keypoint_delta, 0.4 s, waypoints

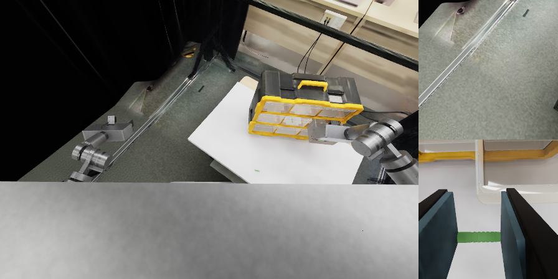R 463 659 321, 4 93 37, 99 0 -12, 23. L -392 711 410, 1 67 74, 100 -2 2, 82. Base. Camera 890, 0 91 42, 100 0 0

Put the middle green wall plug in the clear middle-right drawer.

R553502537506499501496499503 L500500500500500500500500500 B500500500
